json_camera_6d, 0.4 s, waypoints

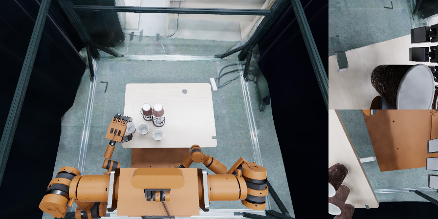R 74 433 1270, -11 -45 89, 98 -21 2, 104, tips -128 -35 145, -210 -152 119, -188 -184 116, -163 -211 102. L -280 164 1359, 12 36 92, -48 -79 38, 68, tips -131 53 134, -167 137 126, -135 158 128, -108 182 117. Camera 1463, 2 -32 -95
{"right": {"position": [0.074, 0.433, 1.270], "rotation": [-0.180, -0.867, -0.465, 0.977, -0.211, 0.016], "gripper": 0.104, "thumb": [-0.128, -0.035, 0.145], "index": [-0.210, -0.152, 0.119], "middle": [-0.188, -0.184, 0.116], "ring": [-0.163, -0.211, 0.102]}, "left": {"position": [-0.280, 0.164, 1.359], "rotation": [-0.866, 0.494, -0.079, -0.485, -0.790, 0.376], "gripper": 0.068, "thumb": [-0.131, 0.053, 0.134], "index": [-0.167, 0.137, 0.126], "middle": [-0.135, 0.158, 0.128], "ring": [-0.108, 0.182, 0.117]}}

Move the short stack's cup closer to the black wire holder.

{"right": {"position": [0.074, 0.433, 1.270], "rotation": [-0.180, -0.867, -0.465, 0.977, -0.212, 0.016], "gripper": 0.103, "thumb": [-0.128, -0.035, 0.145], "index": [-0.210, -0.152, 0.119], "middle": [-0.188, -0.184, 0.116], "ring": [-0.162, -0.210, 0.103]}, "left": {"position": [-0.280, 0.141, 1.370], "rotation": [-0.870, 0.486, -0.081, -0.477, -0.790, 0.385], "gripper": 0.067, "thumb": [-0.131, 0.053, 0.135], "index": [-0.167, 0.137, 0.126], "middle": [-0.135, 0.158, 0.128], "ring": [-0.108, 0.181, 0.117]}}
